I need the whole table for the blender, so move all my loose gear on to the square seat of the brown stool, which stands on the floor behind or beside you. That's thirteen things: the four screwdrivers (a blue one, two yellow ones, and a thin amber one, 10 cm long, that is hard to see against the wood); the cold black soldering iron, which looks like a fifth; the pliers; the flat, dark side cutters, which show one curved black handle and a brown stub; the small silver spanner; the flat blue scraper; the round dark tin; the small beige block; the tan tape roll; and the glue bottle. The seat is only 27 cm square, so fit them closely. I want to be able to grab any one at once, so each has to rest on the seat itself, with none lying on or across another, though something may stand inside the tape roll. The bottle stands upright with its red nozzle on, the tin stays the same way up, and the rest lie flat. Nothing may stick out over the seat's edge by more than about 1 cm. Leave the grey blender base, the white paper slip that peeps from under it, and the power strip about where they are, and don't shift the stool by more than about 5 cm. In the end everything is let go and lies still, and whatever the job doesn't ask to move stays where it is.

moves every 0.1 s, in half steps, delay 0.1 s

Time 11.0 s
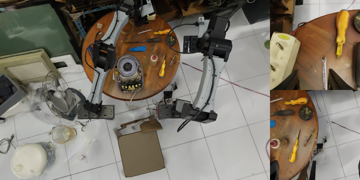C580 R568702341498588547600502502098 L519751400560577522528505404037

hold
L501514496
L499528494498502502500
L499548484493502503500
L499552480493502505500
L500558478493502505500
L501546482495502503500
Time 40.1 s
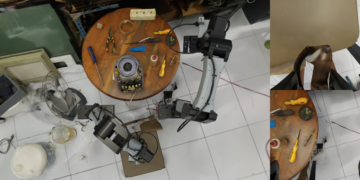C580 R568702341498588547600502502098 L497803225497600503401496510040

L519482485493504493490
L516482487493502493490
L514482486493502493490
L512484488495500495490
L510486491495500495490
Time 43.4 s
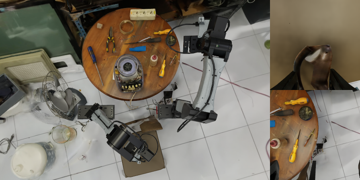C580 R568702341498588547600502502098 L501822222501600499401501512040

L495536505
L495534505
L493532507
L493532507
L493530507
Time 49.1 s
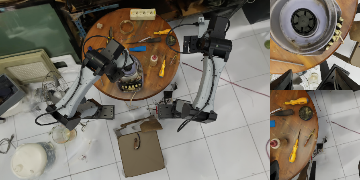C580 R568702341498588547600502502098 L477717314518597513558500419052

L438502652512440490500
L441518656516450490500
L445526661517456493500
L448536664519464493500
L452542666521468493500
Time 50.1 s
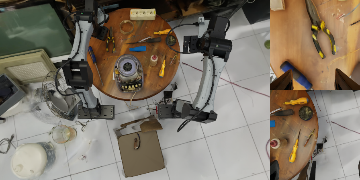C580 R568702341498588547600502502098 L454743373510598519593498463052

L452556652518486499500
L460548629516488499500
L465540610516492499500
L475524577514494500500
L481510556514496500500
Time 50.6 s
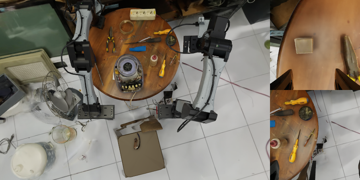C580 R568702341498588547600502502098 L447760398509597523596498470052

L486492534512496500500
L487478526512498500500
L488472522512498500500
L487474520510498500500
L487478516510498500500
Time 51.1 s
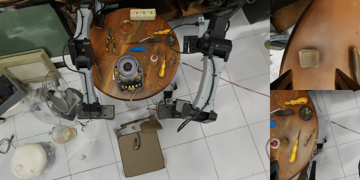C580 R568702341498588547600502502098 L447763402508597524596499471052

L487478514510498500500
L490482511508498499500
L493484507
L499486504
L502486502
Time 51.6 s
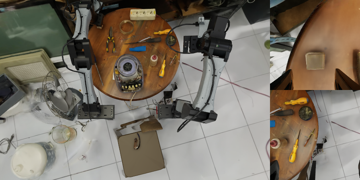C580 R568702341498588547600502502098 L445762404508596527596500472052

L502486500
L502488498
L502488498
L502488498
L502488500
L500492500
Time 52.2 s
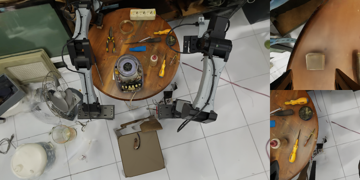C580 R568702341498588547600502502098 L445762404508596528596500472052

hold
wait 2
L500510498
L502518498
L503530496498496500500
L504536499
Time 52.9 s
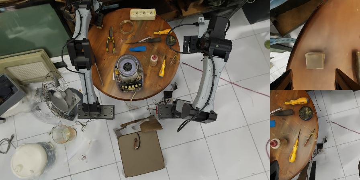C580 R568702341498588547600502502098 L445762403508596527596499472052

L504538503502494500500
L503536507504494501500
L500528510506494501500
L502522512506496501500
L502512511506496503500
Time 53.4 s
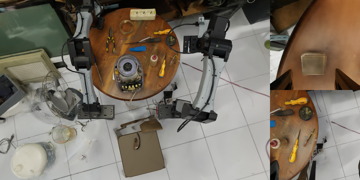C580 R568702341498588547600502502098 L445770402508596526597498474052

L501512508
L501516506
L501518504
L501514504
L501516504
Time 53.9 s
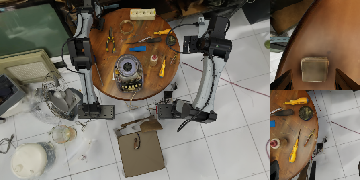C580 R568702341498588547600502502098 L445772403508596528597499475052

L501516504
L501514504
L502514500
L502512500
L502514498
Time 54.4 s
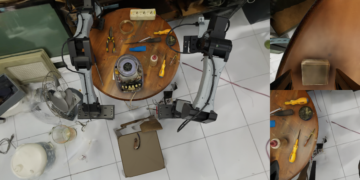C580 R568702341498588547600502502098 L445773403508595529597499475052

L502512500
L502512498
L500510500
L498510500
L498508500
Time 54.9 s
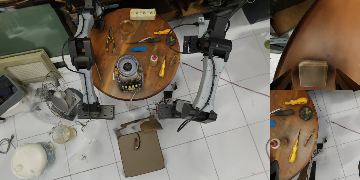C580 R568702341498588547600502502098 L446773403508595529597500476053

L498510498
L500508498
L500508498
L500508498
L500508498
L500508498
L500508498
L498508498
L500508498
L500506498
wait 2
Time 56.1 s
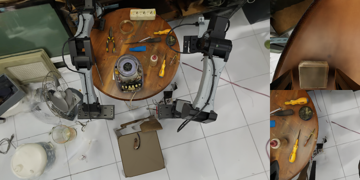C580 R568702341498588547600502502098 L445774403507595529597500476053

hold
L498500500500500500464
L500500500500500500464
L500500500500500500481
L500500500500500500490
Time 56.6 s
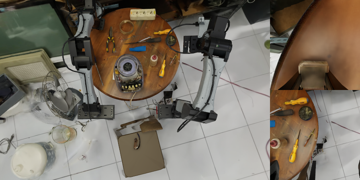C580 R568702341498588547600502502098 L445774403507596529597500476028

L498500500500500500490
L500500500500500500490
L498496500
L498490500
L500474502
L500456502504500499490
L501432492506496499490
L505412483508492499490
L508378455510480500490
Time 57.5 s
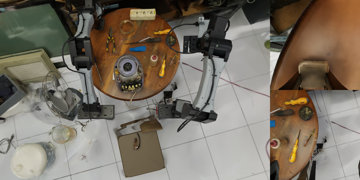C580 R568702341498588547600502502098 L445773402507596527597499477028

L514348429514470498490
L522334402514460498490
L525336389514452498490
L525352376511450498490
L522370368505450497490
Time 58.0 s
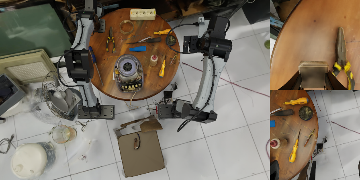C580 R568702341498588547600502502098 L450751386502595533600500495028

L522382358502454498490
L522388354500456498490
L524396344498464498490
L525402340498470500490
L526414332496482501490
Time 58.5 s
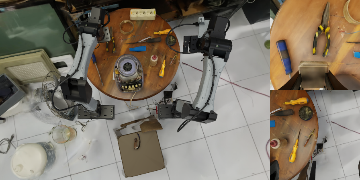C580 R568702341498588547600502502098 L458729360497594535599497517028

L527424328496490501490
L529438324495504503490
L529450324495516503490
L533470327493532505490
L536488332493544505490
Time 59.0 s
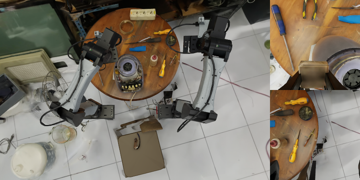C580 R568702341498588547600502502098 L470716329501594535600496509028

L542512347495554507490
L547528362497560508490
L555548377499564508490
L565560387501566506490
L570570394504566501490
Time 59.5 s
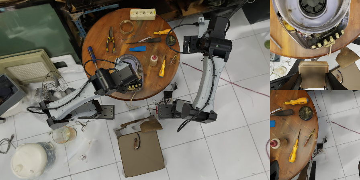C580 R568702341498588547600502502098 L483722297510596526592500462028

L578570397505564493490
L580574398506560489490
L584576398504556487490
L584584396502550486490
L586586397502544486490
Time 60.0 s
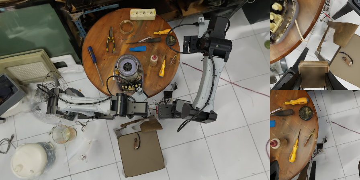C580 R568702341498588547600502502098 L496741273517597518563504423028

L588590397501538484490
L590592397499534484490
L591598404497528481490
L595602406497526481490
L596608411497520481490
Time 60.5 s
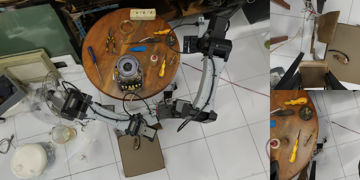C580 R568702341498588547600502502098 L509765252520597514540505408028

L597610415495518483490
L598614423495514483490
L601612428493512481490
L598610433493510479490
L591610440493510481490
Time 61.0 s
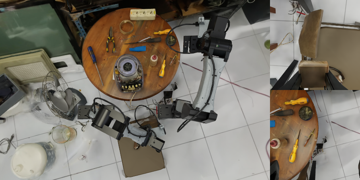C580 R568702341498588547600502502098 L520794239520597512531505405028

L574596456495508483490
L560584467495506483490
L546554477496504485490
L537536482496504487490
L533510483498504489490
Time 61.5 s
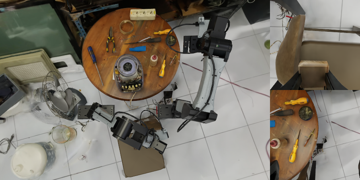C580 R568702341498588547600502502098 L528816234524597510529503404028

L529496487498504489490
L522490489499504492490
L515490492501504494490
L511492496
L511492496
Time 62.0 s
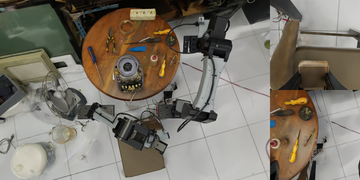C580 R568702341498588547600502502098 L530818233527596509529500404028

L511492496
L509492497
L504496501
hold
hold
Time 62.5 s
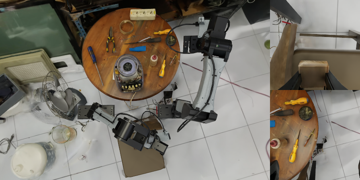C580 R568702341498588547600502502098 L531817232528596509527501404028

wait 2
L499514504498494500490
L496528510498490500490
L494534511500488500490
L494540513500488502490
L498536510500490500490
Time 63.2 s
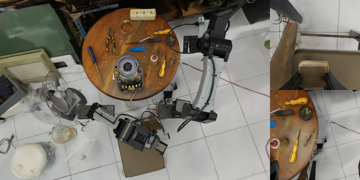C580 R568702341498588547600502502098 L530820233528596510529502404028

L503528507498492498490
L503524505496492497490
L503524505498492498490
L501522504498492500490
L501522504498494500490
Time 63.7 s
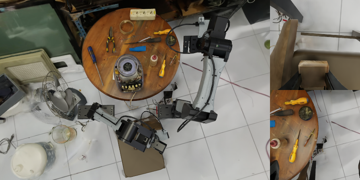C580 R568702341498588547600502502098 L530824233528596511530502405028

L499522506498494500490
L499520506498494500490
L499520506498494500490
L499516506498494500490
L499512506498494500490
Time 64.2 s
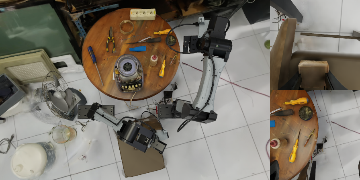C580 R568702341498588547600502502098 L531826233528595511530502405028

L499510506
L499510506
L497510506
L497510504
L497506504
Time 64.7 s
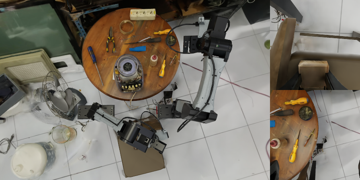C580 R568702341498588547600502502098 L530827233528595510531501405028

hold
hold
hold
hold
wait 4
L498500500500500500514
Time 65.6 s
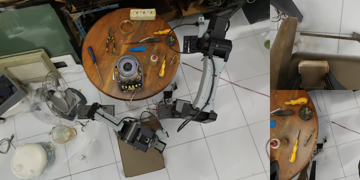C580 R568702341498588547600502502098 L531828234528595511533501405028

L498500500500500500509
L498500500500500500506
hold
hold
hold
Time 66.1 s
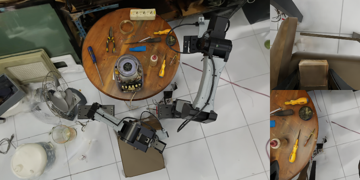C580 R568702341498588547600502502098 L530828234528595511533501405037

hold
L502492498
L505484495498500498500
L509472495
L511460494
L518432489497502493500
L522408488495502491500
L520374487495502491514
L516352490497500493514
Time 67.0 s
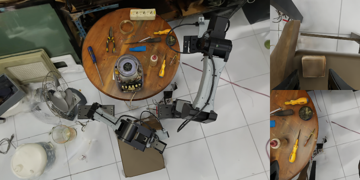C580 R568702341498588547600502502098 L531820234529595510533500406040

L502332498498500498511
L487322506502500502500
L460326522506500511500
L440334533509500520500
L420348552512496526500
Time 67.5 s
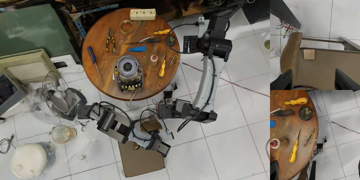C580 R568702341498588547600502502098 L532788233533594508533496406053

L407358570513492529500
L401370597512482524500
L402376615511474520500
L413378630508464512500
L419384634507458505500
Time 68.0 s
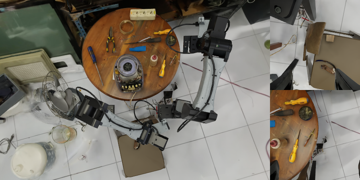C580 R568702341498588547600502502098 L520762248523596515542504409053

L423388635508454499500
L427388632511450494500
L432384631512448490500
L434380629512444488500
L435384631514440490500
